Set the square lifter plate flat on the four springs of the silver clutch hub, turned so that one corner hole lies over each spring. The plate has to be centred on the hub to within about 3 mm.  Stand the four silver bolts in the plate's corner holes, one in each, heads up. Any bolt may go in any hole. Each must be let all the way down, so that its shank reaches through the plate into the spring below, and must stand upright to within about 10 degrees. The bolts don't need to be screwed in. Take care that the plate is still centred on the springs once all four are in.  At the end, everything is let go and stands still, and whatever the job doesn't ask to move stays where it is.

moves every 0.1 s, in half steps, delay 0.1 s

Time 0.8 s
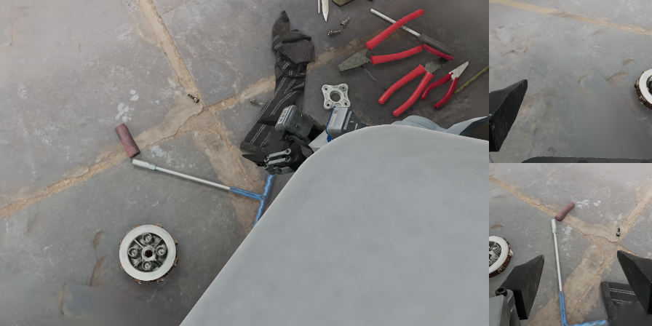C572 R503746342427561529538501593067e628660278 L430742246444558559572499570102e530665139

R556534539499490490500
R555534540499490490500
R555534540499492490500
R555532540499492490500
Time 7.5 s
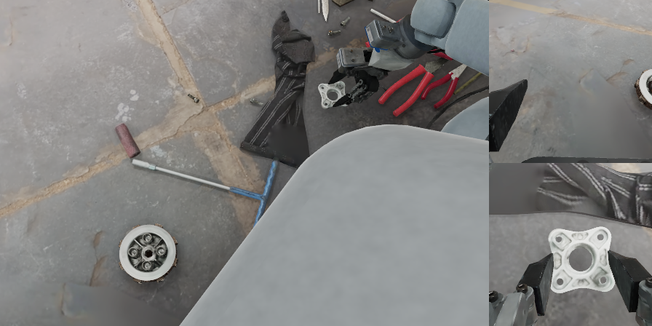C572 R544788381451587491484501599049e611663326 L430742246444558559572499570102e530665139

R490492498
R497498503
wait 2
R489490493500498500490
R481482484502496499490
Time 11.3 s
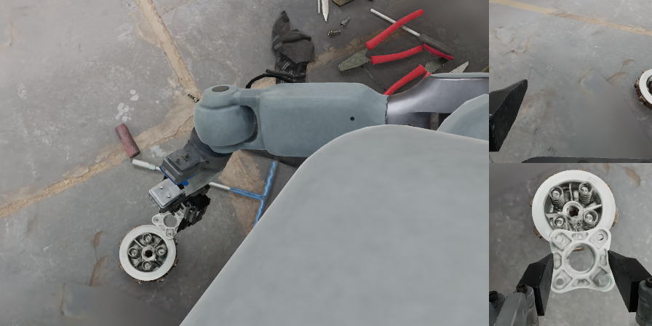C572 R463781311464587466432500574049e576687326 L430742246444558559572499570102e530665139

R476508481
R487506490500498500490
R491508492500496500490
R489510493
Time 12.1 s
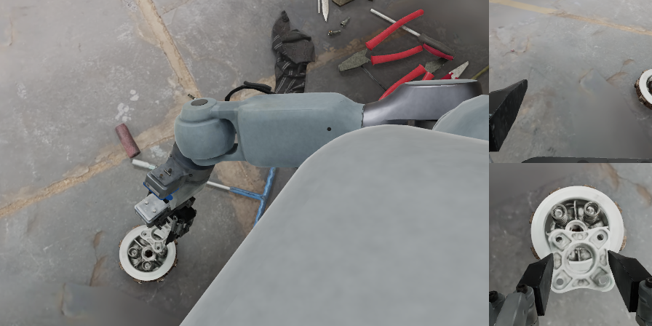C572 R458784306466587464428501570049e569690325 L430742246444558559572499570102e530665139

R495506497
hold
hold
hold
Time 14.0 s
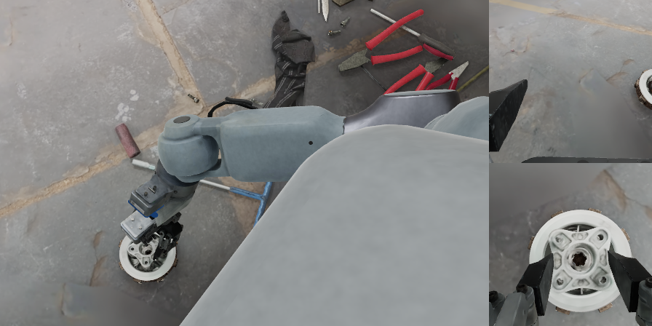C572 R452787299466587463427500568049e563692322 L430742246444558559572499570102e530665139

R500508500
R500508500
R500508500
R500506500
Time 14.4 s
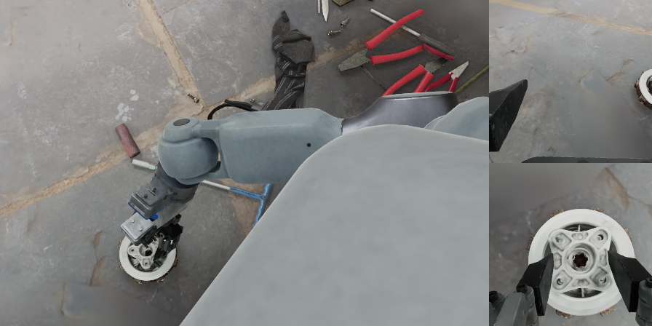C572 R452788299467587463427500568049e562693321 L430742246444558559572499570102e530665139

R500504500
R500502500
R497502500
hold
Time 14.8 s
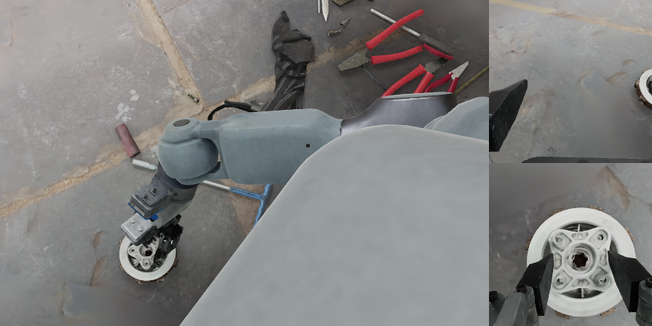C572 R452789299467587463427500568049e562693321 L430742246444558559572499570102e530665139

hold
hold
hold
R502500499500500500521
R502500499500500500521
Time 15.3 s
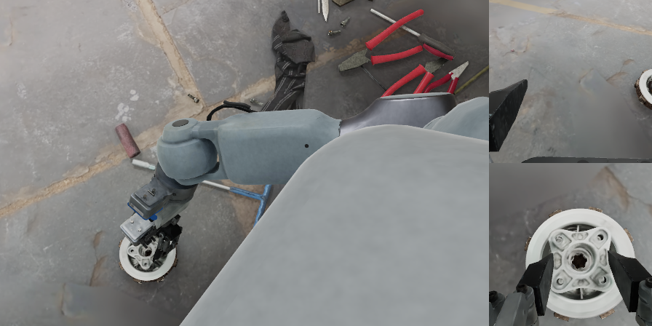C572 R452789299467587463427500568049e562693321 L430742246444558559572499570102e530665139

R503500500500500500519
R501500502500500500506
hold
hold
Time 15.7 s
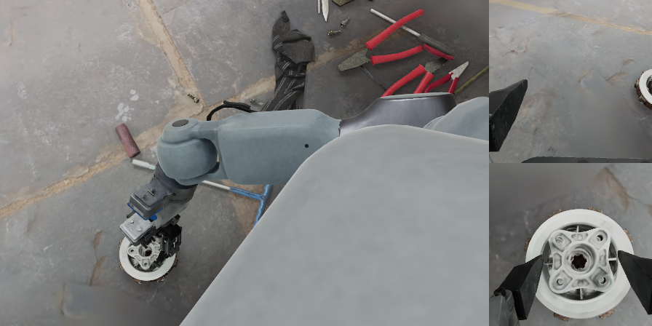C572 R452789299466587463427500568068e562693321 L430742246444558559572499570102e530665139

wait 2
R505484506503502497500
R510468512506506498500
R519456526510506499500
R528454536510506499500
R535460547510508499500
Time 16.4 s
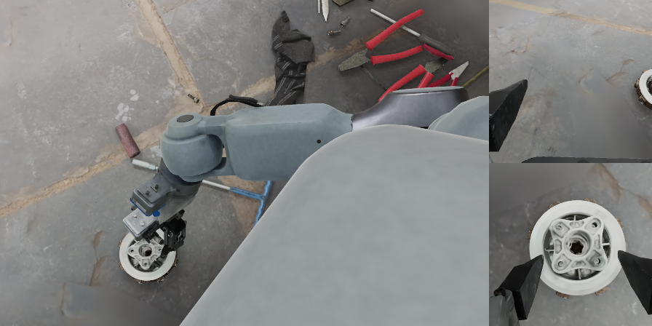C572 R455783303467589469429498571068e567691323 L430742246444558559572499570102e530665139

R536466548509508498500
R541474552510508497500
R540476553510508497500e541488499
R543480553510508497460e540490495
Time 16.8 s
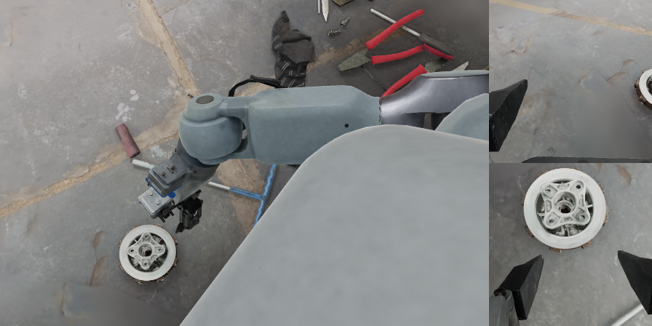C572 R463777314467592478433494574068e575687327 L430742246444558559572499570102e530665139

R541482552507508496460
R544486557509508495466
R544488557509508495485
R544490555509508495495
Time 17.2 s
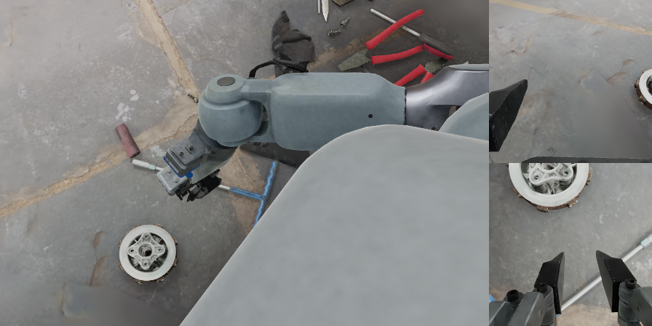C572 R472774325469594485437491577028e583684327 L430742246444558559572499570102e530665139

R544492557509508495500e530490493
R544492557509508495500e529494488
R544494555506510495500
R544494557508510494500
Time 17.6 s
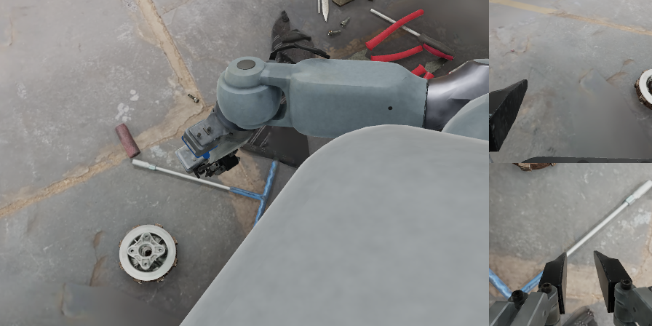C572 R481773337472596493441489580026e589681328 L430742246444558559572499570102e530665139

R545496559508508494500
R545496556508508494500
R546498558509508492500e519496489
R544500557509508492500e515502484
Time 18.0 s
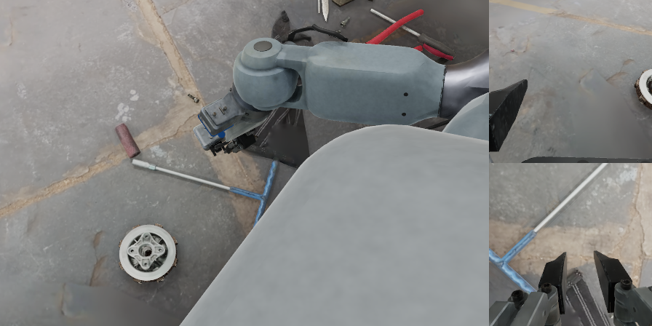C572 R490772349477597500445487582026e593677329 L430742246444558559572499570102e530665139

R543500553505510493500
R546502558506510492500
R549502561506508492500
R548504559506508492500e506502492
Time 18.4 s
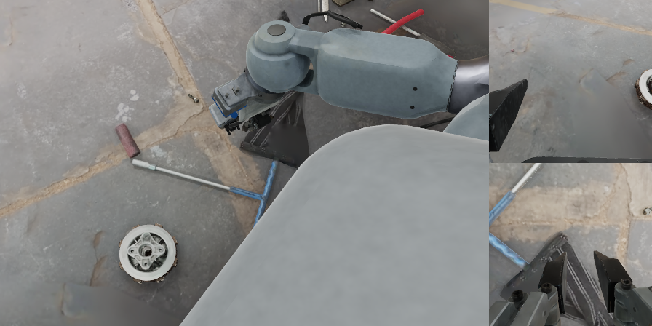C572 R499772360482598506449485585026e596676328 L430742246444558559572499570102e530665139

R549504561505508490500e502506487
R545506556505510490500
R545506559505510490500
R546504560505510490500
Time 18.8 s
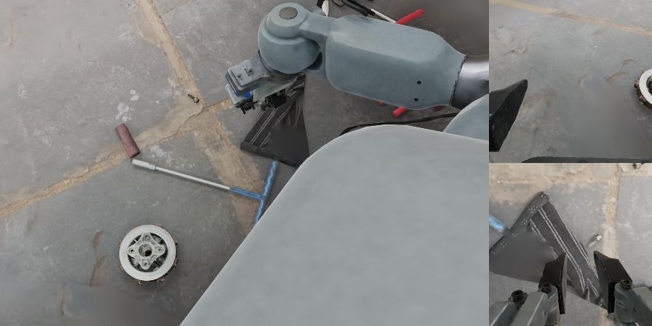C572 R508772372489599511453485587026e597676328 L430742246444558559572499570102e530665139

R546502563506510492500e495506497
R545504562505508490500e492512494
R544510555502510490500
R545510559505510490500
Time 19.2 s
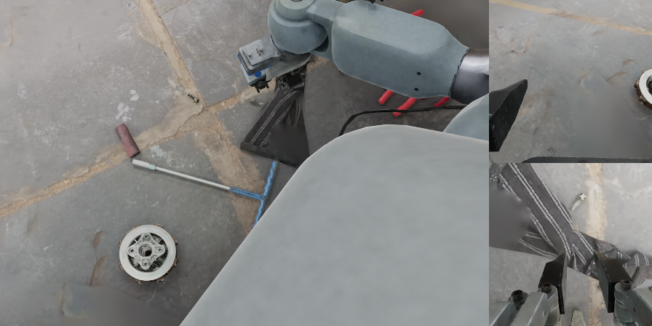C572 R517773383496599515457485589026e596676328 L430742246444558559572499570102e530665139

R546506560505508490500
R548508562504508489500
R545508562504508489500e480508507
R545512559502510490500e475512505
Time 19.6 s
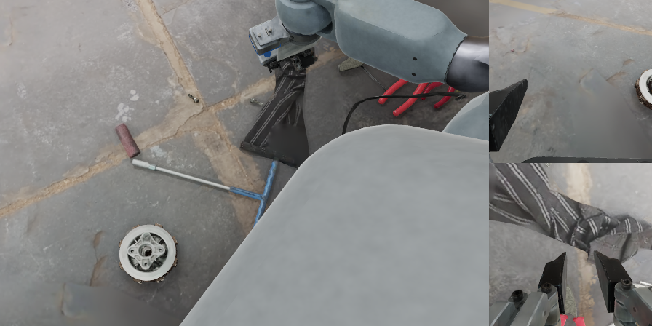C572 R527775395504598519460485590026e594675331 L430742246444558559572499570102e530665139

R542514556501510492500
R545514559502510490500
R545514559501510489500
R546518558501508489500
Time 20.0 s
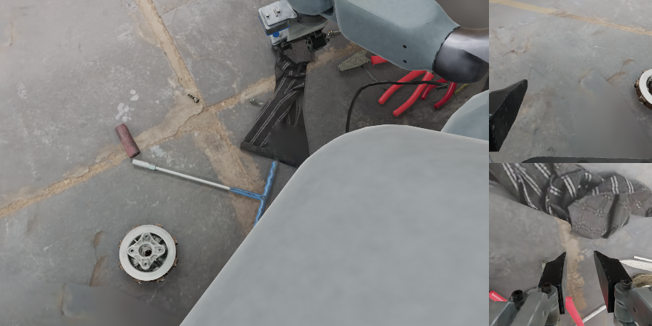C572 R535777407512597519465486592026e589676334 L430742246444558559572499570102e530665139

R544518555502508490500
R529514533502506493500
R521516524500506494500
R518518524499504496500
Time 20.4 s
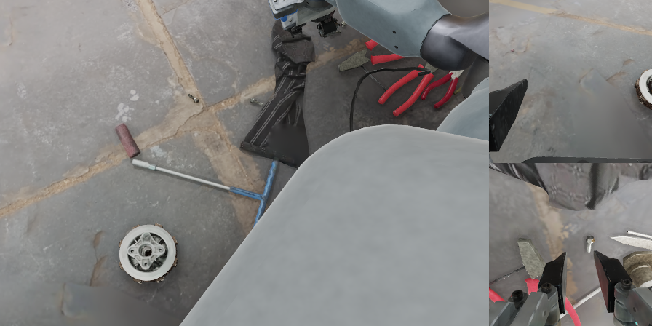C572 R543780416519596520468487594026e584676337 L430742246444558559572499570102e530665139

R519516526498504494500e467510504
R515514521499504496500e469510503
R506512510
R508510509500504497500
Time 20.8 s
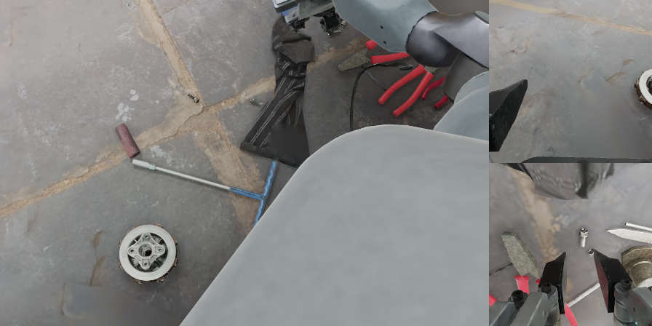C572 R546783420522596519469488594026e579677338 L430742246444558559572499570102e530665139

R505510509
R501512507500504497500
R505514506499504496500
R502514506499504496500
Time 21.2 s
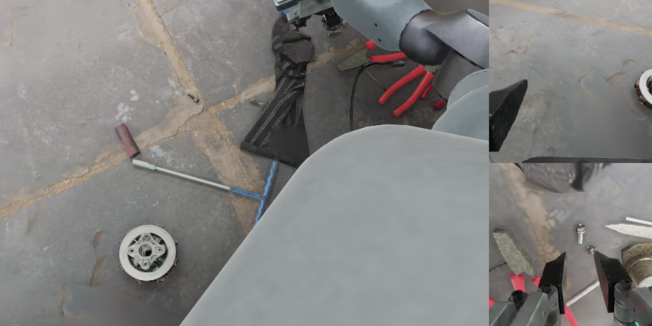C572 R547784422525595519471489595026e576678339 L430742246444558559572499570102e530665139

R504512505
R501508502
hold
R497500500
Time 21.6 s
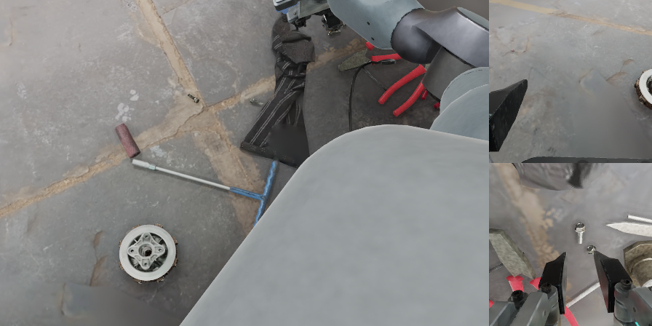C572 R548786423526595518472489596026e573678340 L430742246444558559572499570102e530665139

R497500500
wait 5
R497512503
R497524505
R501532504499502498500
R505532503
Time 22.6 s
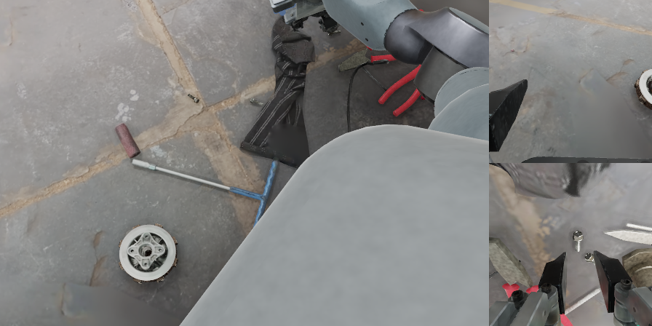C572 R547789424526595518472489595026e570678340 L430742246444558559572499570102e530665139

R504520502
R506518500
R504518505502502499500
R501520502
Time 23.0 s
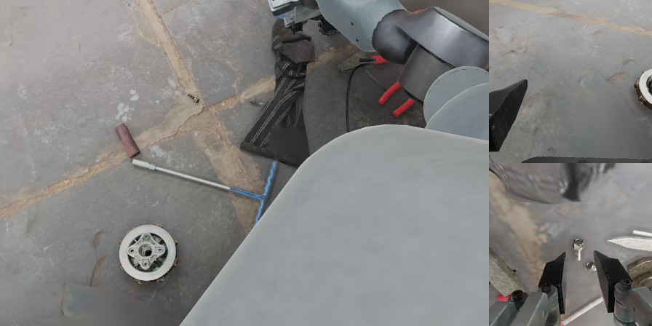C572 R547793424527595518473489596026e565679341 L430742246444558559572499570102e530665139

R502512499
R504510502
R504512502
R503516500498502501500
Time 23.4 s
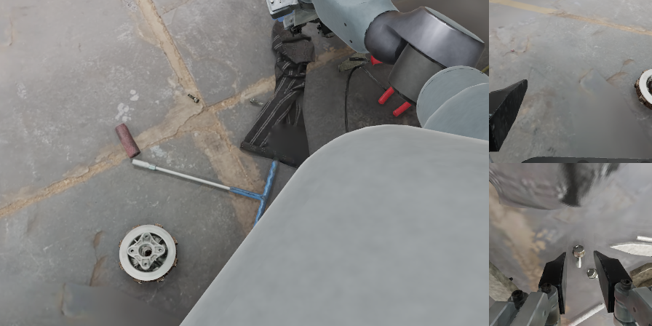C572 R547796425527594518473489596026e561679341 L430742246444558559572499570102e530665139

R503512500
R504508502
R503504500
hold
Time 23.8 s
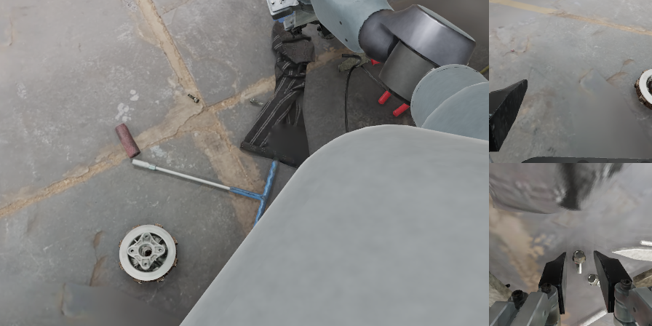C572 R548798425527595518474490596026e559679342 L430742246444558559572499570102e530665139

hold
hold
R500502500500500500475
R500502500502500499475
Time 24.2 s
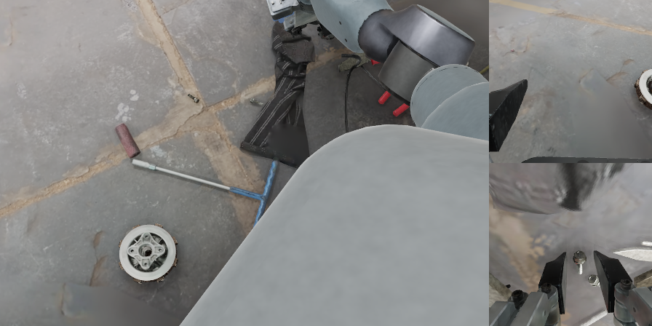C572 R548798425527595517474490596021e559679342 L430742246444558559572499570102e530665139

R500500500500500500484
R499500498500500500491
R502500499500500500491
R503500500500500500491
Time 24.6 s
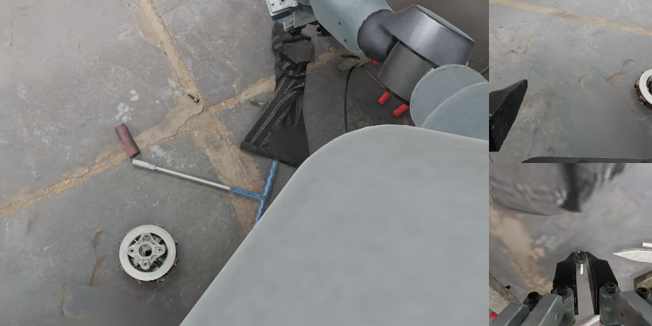C572 R548798425527595518474490596010e559679342 L430742246444558559572499570102e530665139

R500482500503500503491
R499464498506500508491
R493444498509498511491
R484432493509496513491
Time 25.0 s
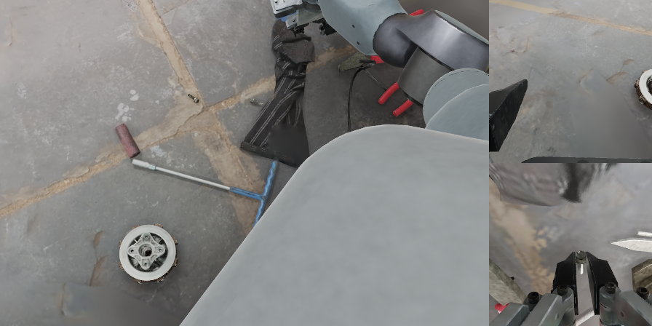C572 R548794424524595519475487596010e567679340 L430742246444558559572499570102e530665139

R479440494508496512491
R484454493508496509491
R488478492504498505491
R497492497
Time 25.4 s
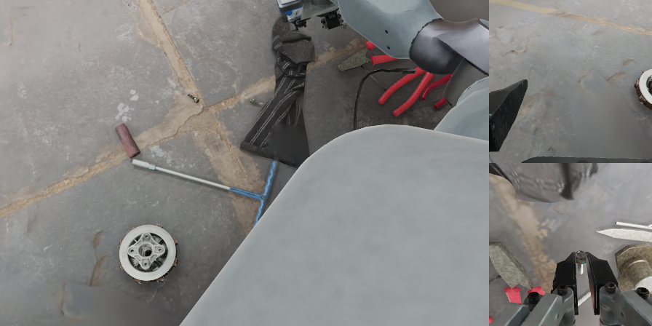C572 R546784423517595524475480595010e580679336 L430742246444558559572499570102e530665139

hold
hold
R495486497503500503491
R492472494504498507491
R484454485506498510491
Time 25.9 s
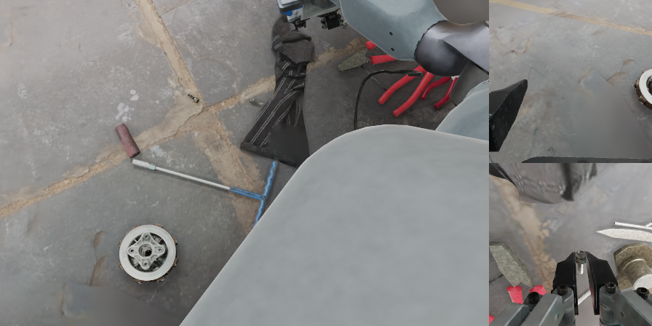C572 R545782422516595525475479594010e583678335 L430742246444558559572499570102e530665139

R478442477508498512491
R467440468507496515491
R466440466506496516491e542506457
R465444462506496516491e534514450
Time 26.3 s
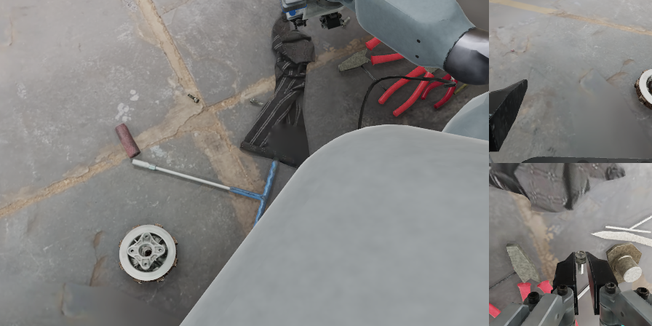C572 R541772417507595530476473593010e593677330 L430742246444558559572499570102e530665139

R461448460506498516491
R462452456506498516491
R458452454504496517491
R459458451503496516491e510524441
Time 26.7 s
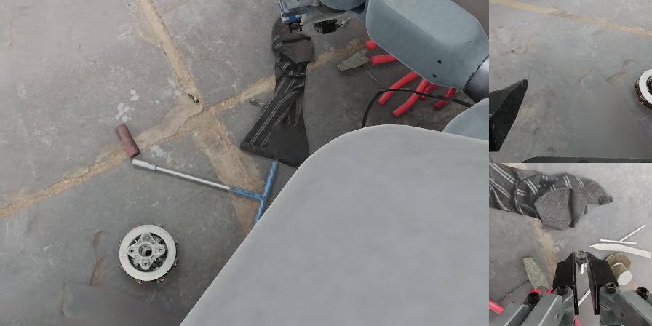C572 R534762409496594533478467592010e599679321 L430742246444558559572499570102e530665139

R458458454503498516491e499532438
R456464448503498519491
R457462453504498517491
R457466447501496517491
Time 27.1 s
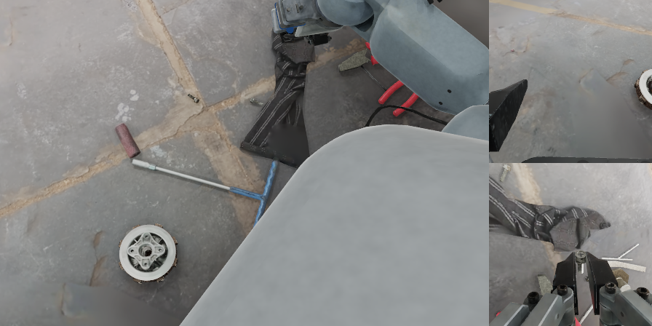C572 R526755400485593535480463591010e600683310 L430742246444558559572499570102e530665139

R456468448501496517491e489526441
R456472448500498516491e482530436
R452474444499498517491
R456472448500498516491
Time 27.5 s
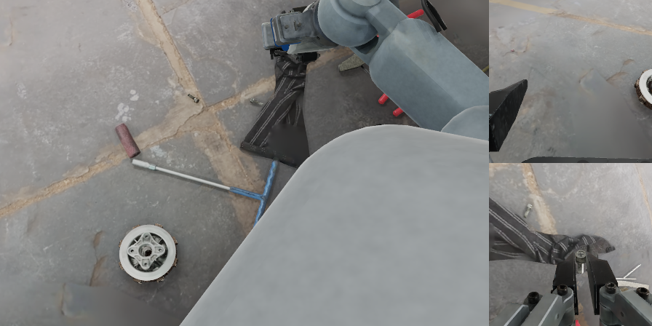C572 R517749389474590534483461590010e599687299 L430742246444558559572499570102e530665139

R456476445499498517491
R455478444499496517491e479520439
R456480445499496517491e475520437
R455482444496498517491
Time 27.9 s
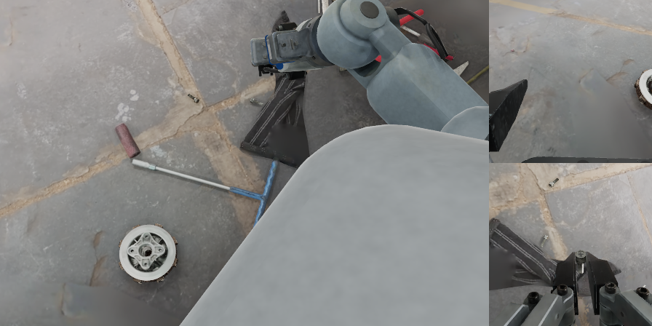C572 R508745378463587533485460590010e598690289 L430742246444558559572499570102e530665139

R455484447497498515491
R455486444497496515491
R454490440495496515491
R455490441495496515491
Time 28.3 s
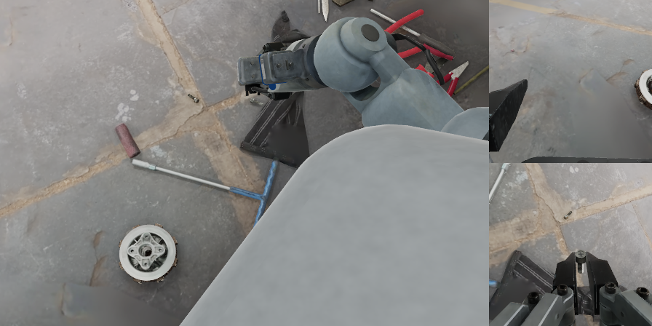C572 R499742367453583530488461591010e595691280 L430742246444558559572499570102e530665139

R452492441495496515491e510492475
R455494441495496515491e517488483
R458498441495496512491
R455500441493496514491
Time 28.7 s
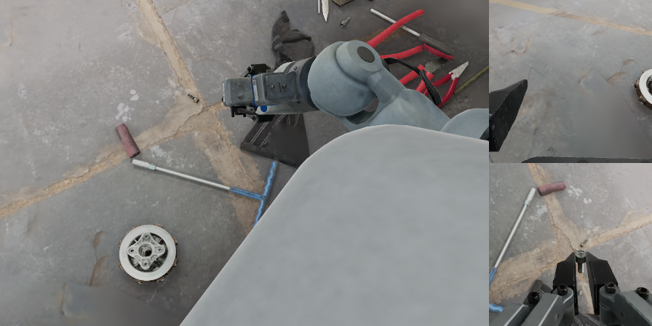C572 R490741356444579526490463592010e596690274 L430742246444558559572499570102e530665139

R451498439492494515491e512492487
R455502441493494514491e520488499
R459506440493494511491
R457508437490496513491
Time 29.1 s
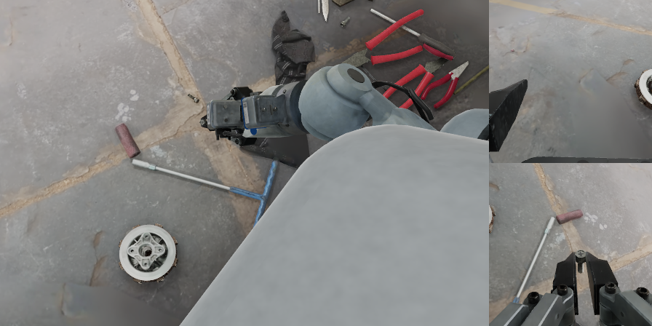C572 R480740345435574520491466594010e598689272 L430742246444558559572499570102e530665139

R455508441490496513491e513492502
R458514441489496512491e521490519
R461518442492494509491
R458520438491494511491
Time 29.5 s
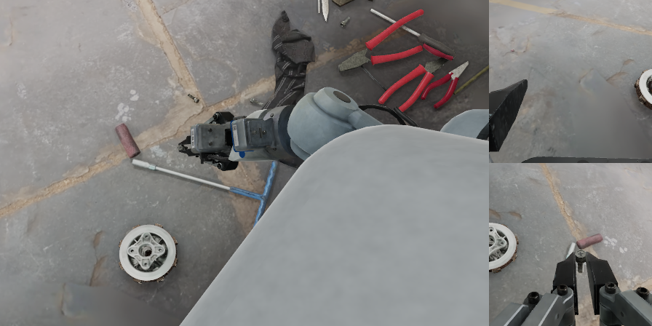C572 R471742334428568514491471595010e599688271 L430742246444558559572499570102e530665139

R457520440489494512491e506498513
R459522443489494512491e509498529
R460526444491494511491
R459530443489494509491
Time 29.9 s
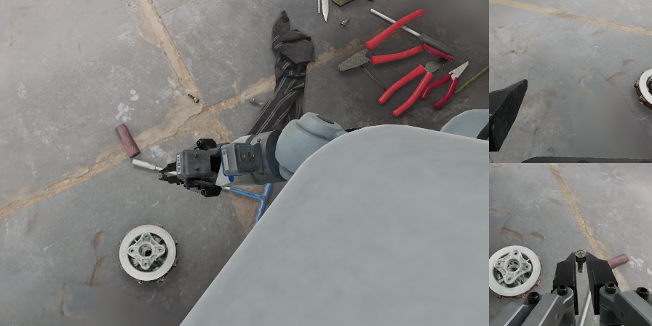C572 R462745322422562507490477597010e599688273 L430742246444558559572499570102e530665139

R457530447488494510491e491508526
R459534451488494510491e495508541
R464542452491492508491
R464548449488494508491
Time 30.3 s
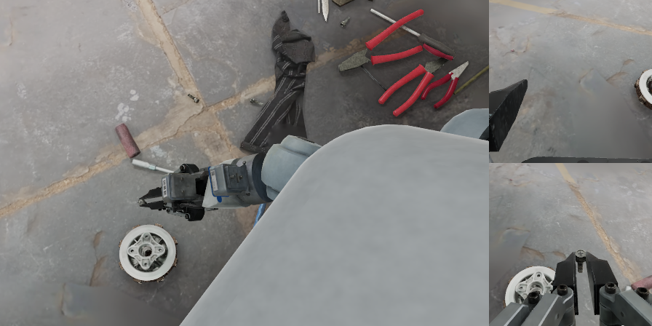C572 R454751312417556498487484598010e597690276 L430742246444558559572499570102e530665139

R465550453488494508491e480514525
R471556459488494508491e480512541
R476562465488492508491
R482568473490494506491
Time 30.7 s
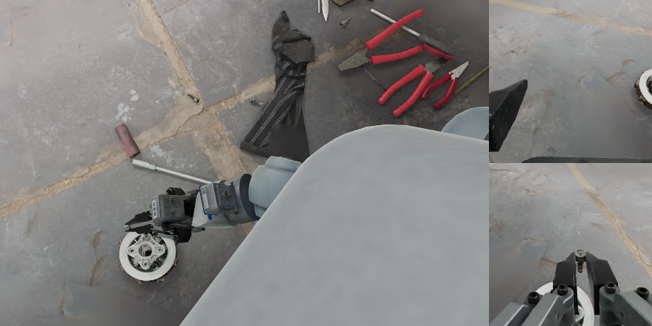C572 R447760303414550490484491598010e593693281 L430742246444558559572499570102e530665139

R487564482491496505491
R494550487491496502491e481508537
R496540493491496502491e486504549
R499534498494494505491
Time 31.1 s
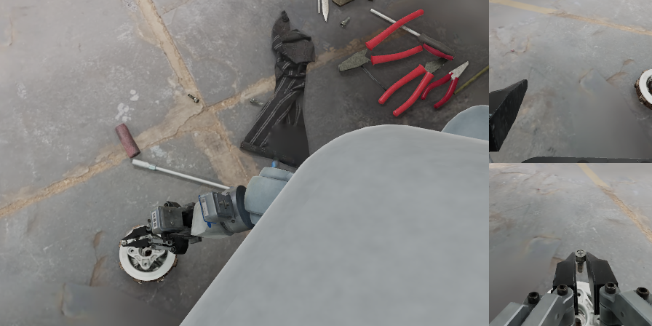C572 R444770299412545484481497598010e588695284 L430742246444558559572499570102e530665139

R500532497493496504491
R502524499
R499516498e493500522
R496512498e495500525
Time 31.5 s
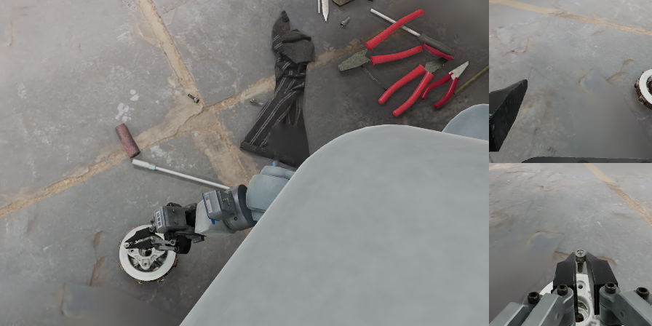C572 R445775299412543481479500598010e585696289 L430742246444558559572499570102e530665139

R500518500
R499512498
R500512500
R497512500
